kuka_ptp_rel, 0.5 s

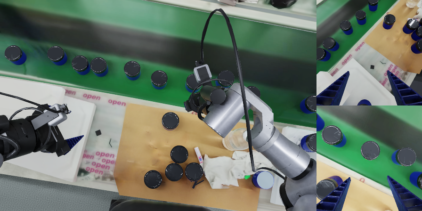R joints -45 -42 41 -106 -42 81 -57, 431 -131 105, 39 15 -91, 40 -92 2, 80. L joints 19 67 16 -134 85 59 120, 289 243 197, 37 -52 -77, -82 -57 0, 80. Camera 192 -9 1023, 21 2 -98, 9 -100 0

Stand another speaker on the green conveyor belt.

R: PTP_REL {A1 8.90, A2 12.62, A3 13.36, A4 -17.88, A5 31.04, A6 14.20, A7 27.14}
R: GRIP(81.6)
L: GRIP(82.1)
